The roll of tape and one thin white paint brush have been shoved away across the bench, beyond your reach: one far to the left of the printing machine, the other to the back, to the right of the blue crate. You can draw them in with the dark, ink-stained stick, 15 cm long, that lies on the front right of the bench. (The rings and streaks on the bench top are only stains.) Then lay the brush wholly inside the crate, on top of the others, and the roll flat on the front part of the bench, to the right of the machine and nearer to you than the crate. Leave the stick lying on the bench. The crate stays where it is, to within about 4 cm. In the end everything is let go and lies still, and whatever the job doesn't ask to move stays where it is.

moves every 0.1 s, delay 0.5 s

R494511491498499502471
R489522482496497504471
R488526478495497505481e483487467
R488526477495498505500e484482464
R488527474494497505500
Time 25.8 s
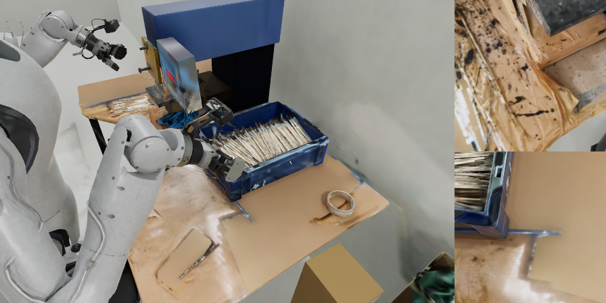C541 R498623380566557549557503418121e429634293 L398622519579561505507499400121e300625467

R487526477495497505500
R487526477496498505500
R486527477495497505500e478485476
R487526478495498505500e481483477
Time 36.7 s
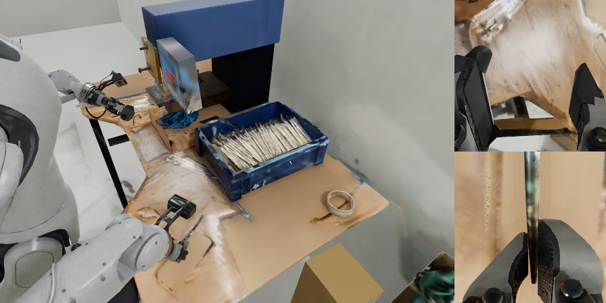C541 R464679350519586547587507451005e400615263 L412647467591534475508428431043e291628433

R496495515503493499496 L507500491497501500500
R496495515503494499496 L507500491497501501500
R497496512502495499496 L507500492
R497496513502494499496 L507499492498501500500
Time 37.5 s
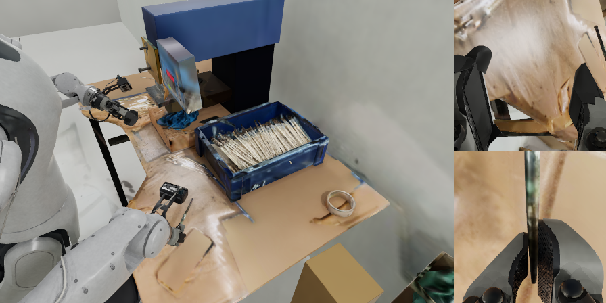C541 R460676361511583555594509468005e405616264 L417648460589534470508423436043e293630434

R497496513502494499496 L507501493
R497496513503494499496 L507500493498501500500
R497496514503494499496 L507500492497501500500
R497496514502494499496 L507501491497501501500
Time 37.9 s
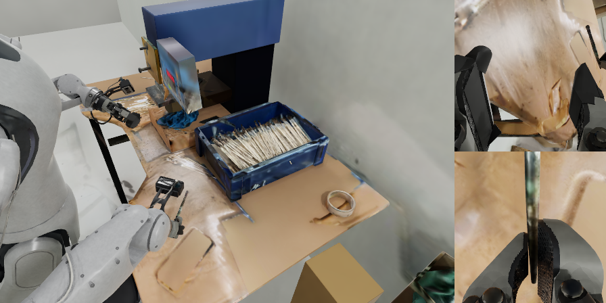C541 R458675365507581559596509475005e408616265 L419648456589532468507421439043e294631434

R496495514502494499496 L507501491497501501500
R496495514503494499496 L507500491497501500500
R497496513503495499496 L506501493
R497496513502495499496 L507501493497500501500
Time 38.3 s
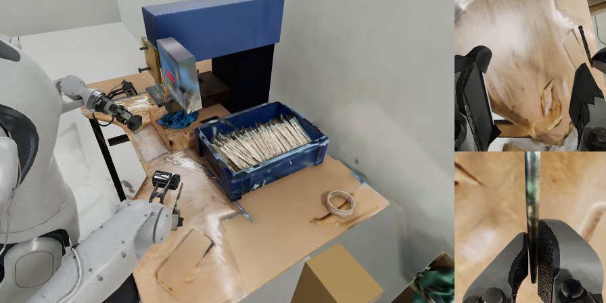C541 R455673371502578562598509485005e412618267 L422648453588532466507419442043e296632434

R496496514502494499496 L507501492497500501500
R496495515503494499496 L507500491497501500500
R497495515503494500496 L507501492497501500500
R497496514503494499496 L508501492497501501500
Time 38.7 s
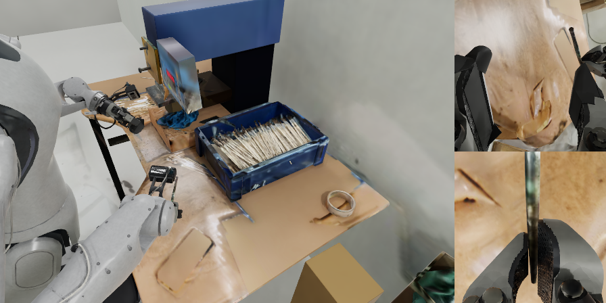C541 R453672376497576564599509494005e414620270 L424649449588531463506417445043e298634434

R497496513503495499496 L507501493
R496496514503495500496 L506500492498501500500
R496496514502494499496 L507501492497501500500
R496495515502494499496 L507501492497501501500
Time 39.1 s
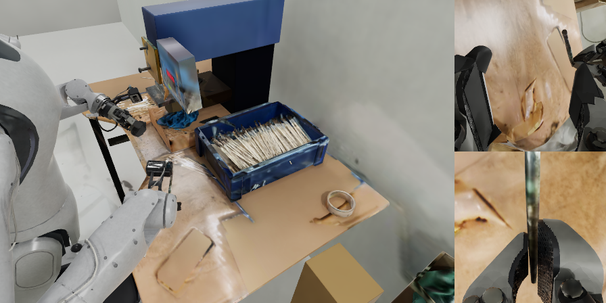C541 R452671381493575566600508502005e417623272 L426649446587531462507415448043e299635434

R496495515503494499496 L507501492497501501500
R496495515503494499496 L507500491497501500500
R497496513503495499496 L507501492
R497496513503495500496 L506501492498500501500
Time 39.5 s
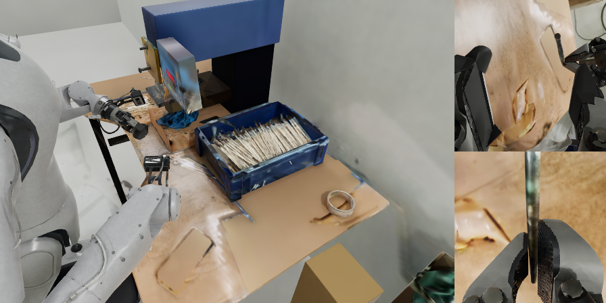C541 R449670387487572568599507511005e419626276 L429649442586530459507413451043e301636434

R496496514502494500496 L506502492
R496495515502494499496 L507502492498501500500
R496495515503494499496 L507502492
R496496514503494499496e512499508 L506502492498500500500
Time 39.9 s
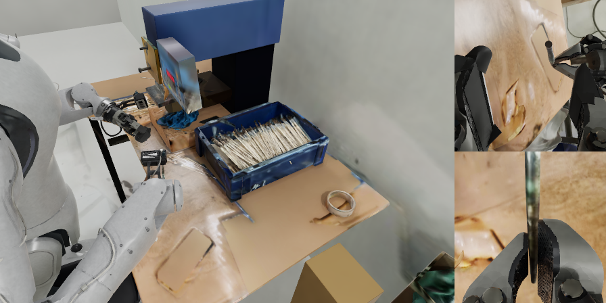C541 R447668392482570569598506520005e421629281 L431650439586529457507411454043e304637433

R497496513502495499496e514497507 L505501492
R500498507501497499496 L503501495
R500498504501498500496 L503502495499500501500
R499498505501498500496 L504503494
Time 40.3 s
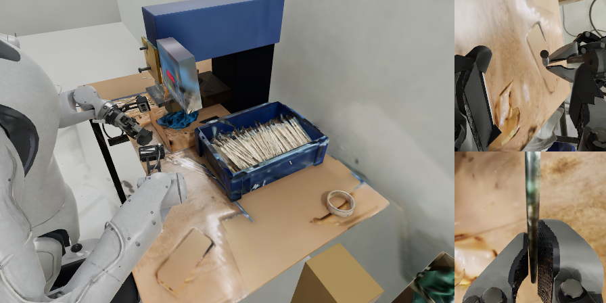C541 R446667396477568569596505528005e424631284 L433651436585528456507411456043e305638432

R498498506 L505503493
R499498505501498499496e510494500 L504503493
R499499504e511492499 L504503494
R502500502500498499496 L503503495
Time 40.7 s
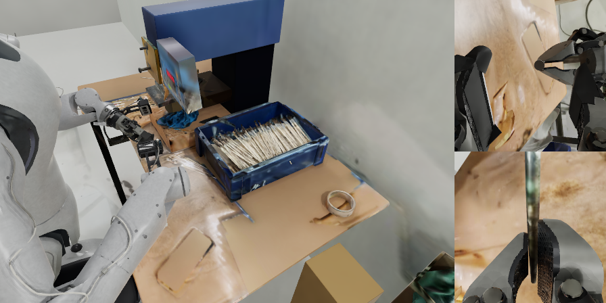C541 R444666400473567569594504533005e427631287 L435651433585528456507410457043e306639431

R501499502 L503502496
R501499502 L503502496
L503502496
Re507492497 L502502496
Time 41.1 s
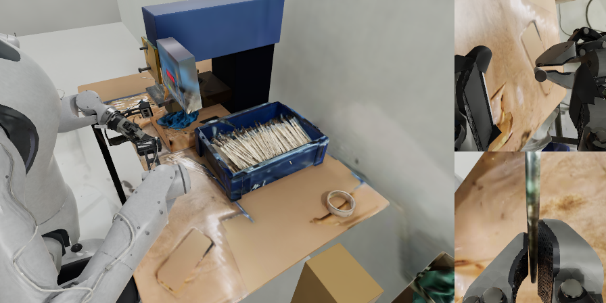C541 R443665403471565570593503536005e429631288 L436653430585528456508410458043e307639430

Re508491496 L502501497
R503500498 L502502497
R502500499 L502502496
L502502496
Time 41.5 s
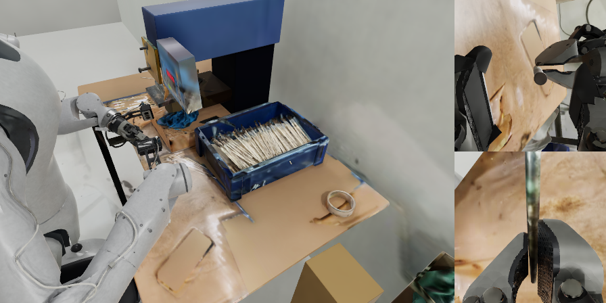C541 R443665403470565569593503537005e431629288 L437654428585528456508410458043e307639429

L502502496
Re506493497 L502503496
Re507492497 L502502496
R502500499 L502502497
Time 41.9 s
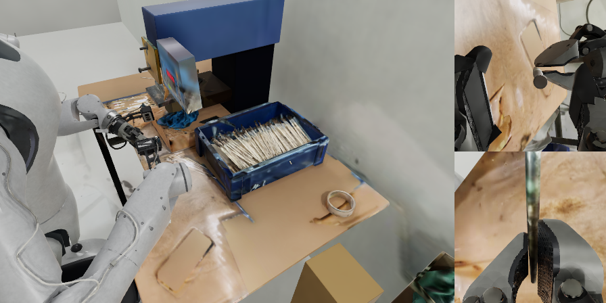C541 R443665403470565569593503538005e433628287 L438654427585528456508410458043e307639429

L502501498
hold
hold
hold
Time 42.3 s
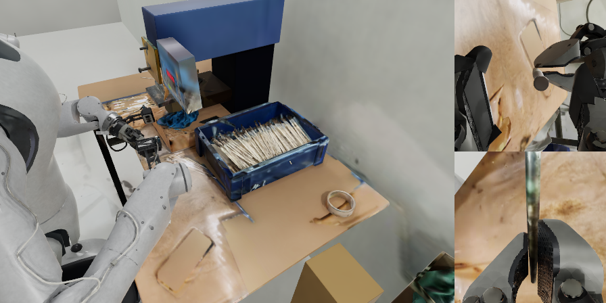C541 R443665403470565570593503537005e433627287 L439655425585528456508410458043e308639428

hold
hold
hold
hold
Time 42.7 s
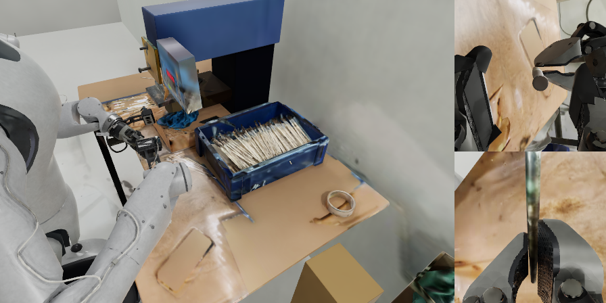C541 R443665403470565569593503537005e434626287 L439655424585528456508410458043e308639428

L500500500499501500460
L500500500499501500460
L499500501500500500470
L499501501501500500490
L499501501501500500493
L499501501500500500493
L499501501500500500493
R500500500500500500538
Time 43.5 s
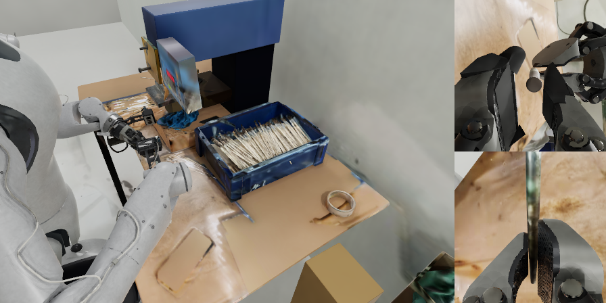C541 R443665403470565569593503537005e434626287 L439655424585528455507409459007e309640428

R500500500500500500538
R500500500500500500530
R500500500500500500511
hold
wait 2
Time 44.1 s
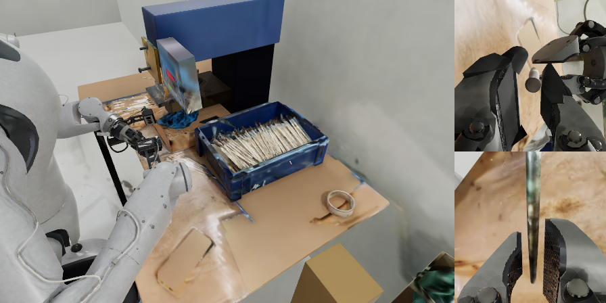C541 R443665403470565569593503537022e434626287 L439655424585528455507409458007e309640428

hold
L498498505
L495496510
L494494513
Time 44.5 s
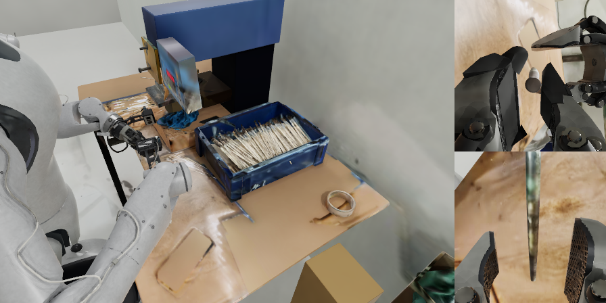C541 R443665403470565569593503537042e434626287 L439655424585528455507409458007e308640428

L494493513501499500493
L494494513
Re505494498 L494494512501500500493
Re505493497 L494494513
L496495509
L495497509502499499493
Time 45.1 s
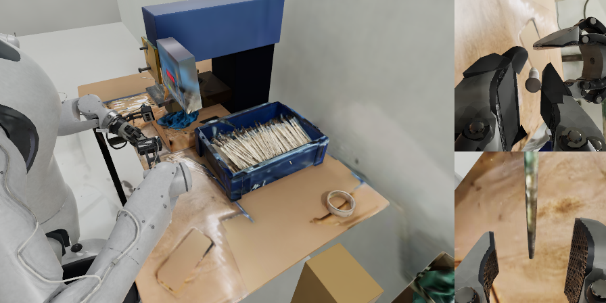C541 R443665403470565569593503537042e435625287 L437654429585528455508409458007e307639430

L493498510503499499493
L492499512503499500493
L492499513503499500493
L491499512504499499493
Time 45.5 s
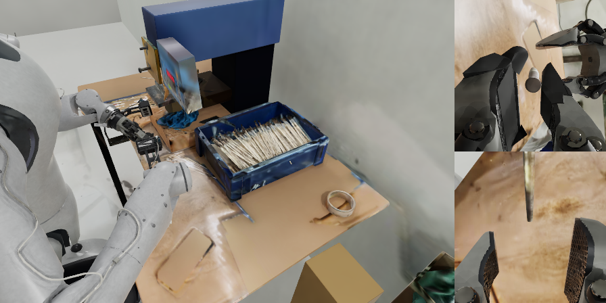C541 R443665403470565570593503537042e435624286 L435652433585528456508410458007e306639431

L491499512504499499493
Re504494498 L491499512503498499493
Re505493498 L493499510
L493499510503499500493
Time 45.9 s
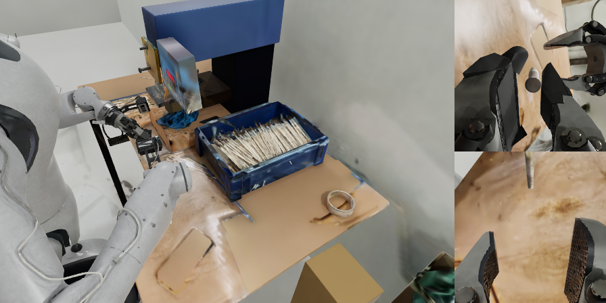C541 R443665403470565569593503537042e436624286 L432652438586529458508411454007e303637432

L493499511504499500493
L492499512504499499493
L491500512503499499493
L491500512503498500493
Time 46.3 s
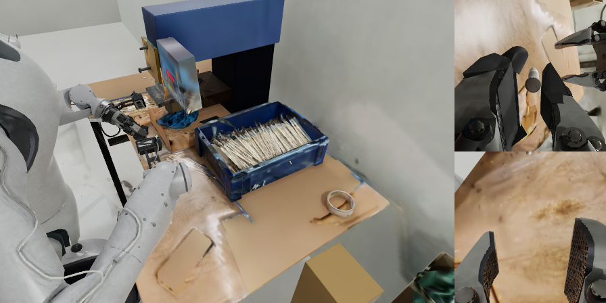C541 R443665403470565570593503537042e436623286 L428652443587530461508413451007e301636432

L491500512503498500493
L491499512504499499493
L492500511503499499493
L493500512503498500493
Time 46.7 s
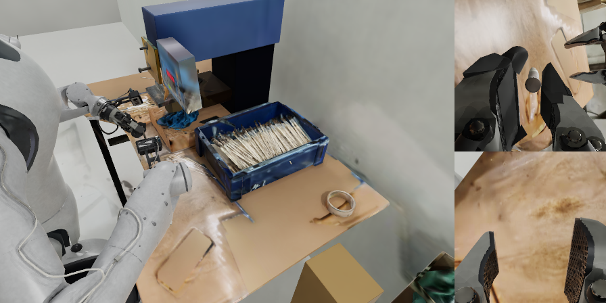C541 R443665403470565569593503537042e437622286 L425652447588531464507416447007e298634433

R501500500500500502500e504495499 L492500512503498500493
R501499500500501503500e504494499 L492499513503499500493
R503500499 L492499513503499500493
R501500499500501502500 L492500512504499500493
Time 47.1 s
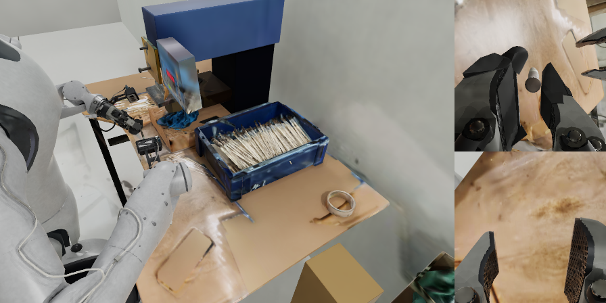C541 R443665403470565569593503537042e437622286 L422652452589532467508418443007e296632433

L491501512503498500493
R501500500501500502500 L491501513503498500493
L494501510
R502500500500501503521 L495500510502499500493
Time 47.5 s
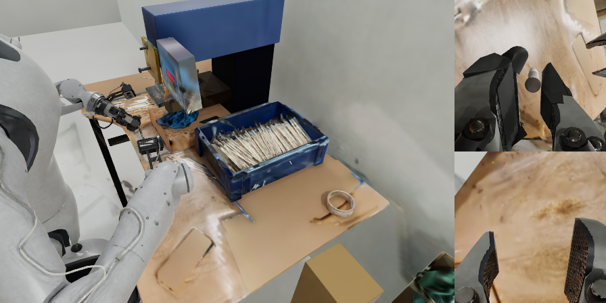C541 R444665403469565570593505537042e438621285 L419651457590533470509421440007e294631433

R501499500500502505521 L493500511503498500493
R503499500500502505514 L492501513504498500493
R503499500501502505500 L492500513503498500493
R503499500501501505500 L493500514503498500493
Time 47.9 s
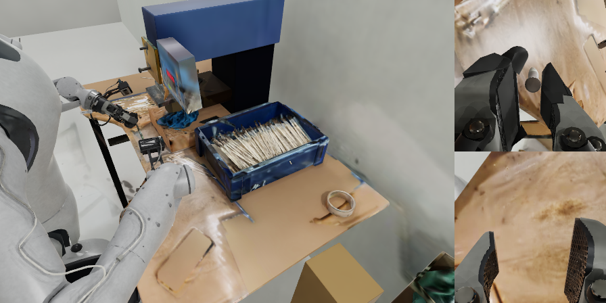C541 R444665403468563570593507536042e438621285 L416652461590534473510423437007e292630433

R502499500501501506500e504496500 L493500513503498500493
R502499500500501505500e504496500 L493500511503498500493
R503500499500502504500 L493500512503498501493
R503499500500502505500 L494501513503497501493
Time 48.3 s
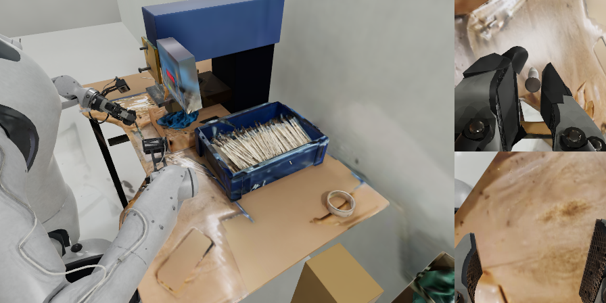C541 R444665403465561571593513534063e438621285 L413652466591535476511426434007e291628433

R502500500500502506500 L493501514503497501493
R502500500500501505500 L493500514503498500493
R501499500501501505500 L493500514503498500493
R501499500501501505500 L493500514503497501493
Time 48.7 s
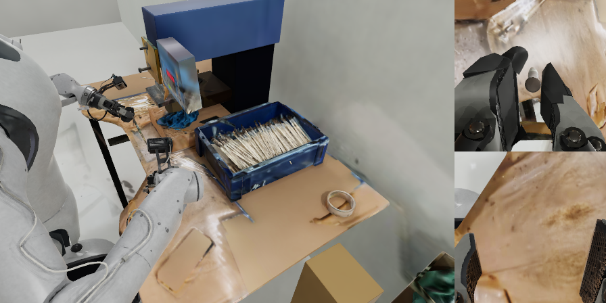C541 R445664403462557573592520533063e439620286 L410651471591535480513428431007e290628433

R501499500500501505500 L494500511503498501493
R501499500500501505500 L495500512503498501493
R501499501501501505500 L495500514503497501493
R501500501501502505500 L494500515503497501493
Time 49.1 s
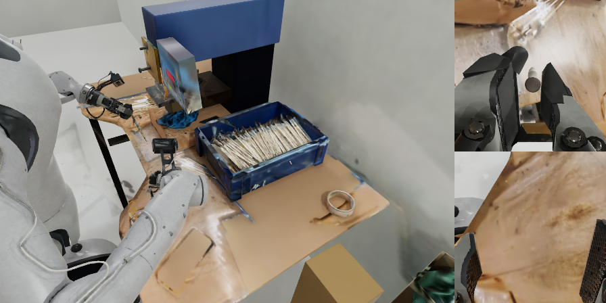C541 R446663403459553574591527530063e439620286 L408652476592537484515431429007e289627433

R501499501500502506500 L494499514503497501493
R500499500500501506500e503497501 L493500514503497501493
R501500500501501505500 L494500514503497501493
R502500500501501504500 L495500512503498501493
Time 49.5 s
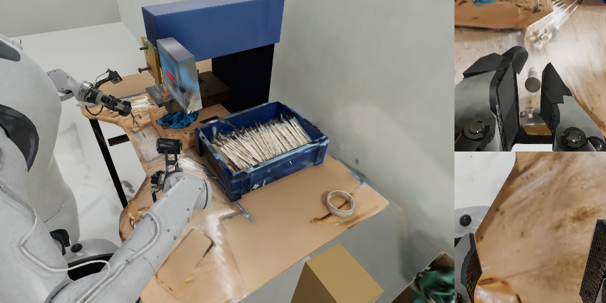C541 R446663403457550575590534529063e440620286 L405651481592538488518434427007e289626433

R502500500500501505500 L495499512503498501493
R501499500500501505500 L494499514503497501493
R501499500500501505500 L494500515503497501493
R501499500501501506500 L494500515503497501493
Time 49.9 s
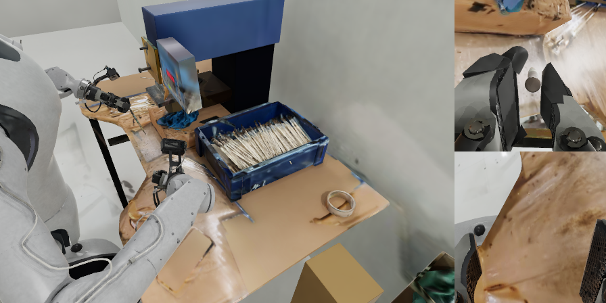C541 R446662404455545577587541527063e440620286 L403651488591540494522438425007e289626434

R501500501501502506500 L495499515504497501493
R501500501500502505500 L495499515504497501493
R500500500500501505500 L496499512503498501493
R500500500500501505500 L496498512503498501493
